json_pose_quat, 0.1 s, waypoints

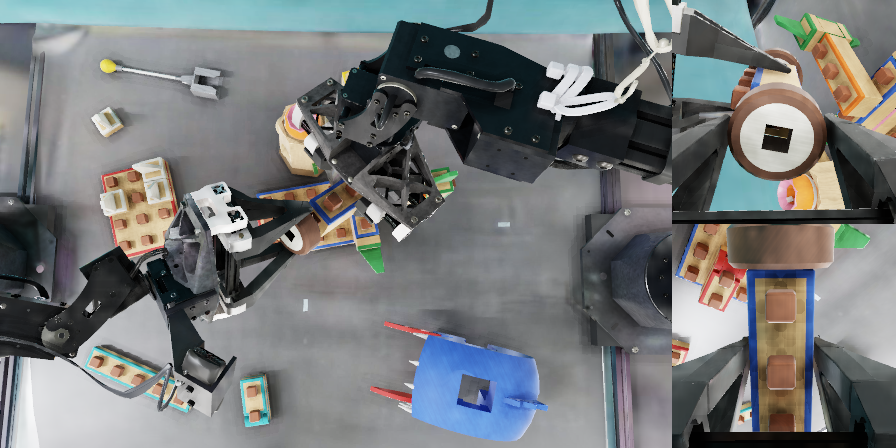R 81 -37 220, -21 14 -97, -75 -66 7, 31. L 37 22 245, 38 -83 -42, -52 18 -83, 51. Camera -13 -23 721, 12 0 -99, 2 -100 0
{"right": {"position": [0.081, -0.037, 0.220], "rotation": [0.019, -0.902, 0.413, 0.124], "gripper": 0.031}, "left": {"position": [0.037, 0.022, 0.245], "rotation": [0.005, -0.343, 0.769, -0.540], "gripper": 0.051}}

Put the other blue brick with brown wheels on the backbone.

{"right": {"position": [0.080, -0.037, 0.220], "rotation": [0.019, -0.903, 0.411, 0.125], "gripper": 0.000}, "left": {"position": [0.036, 0.022, 0.250], "rotation": [0.002, -0.345, 0.765, -0.544], "gripper": 0.010}}
